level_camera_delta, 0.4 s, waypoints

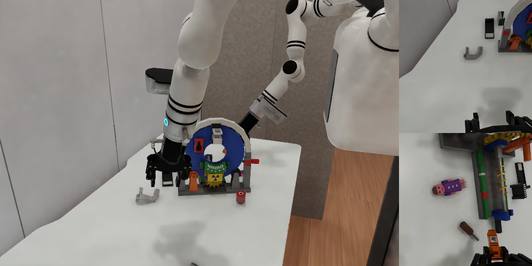R 108 447 1027, -61 79 0, -79 -61 6, 22. L -71 334 575, -22 92 33, 96 15 23, 48. Camera 515, 0 37 93, 100 0 0

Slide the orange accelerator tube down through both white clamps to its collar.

R525498487529458506478 L500500500500500500499
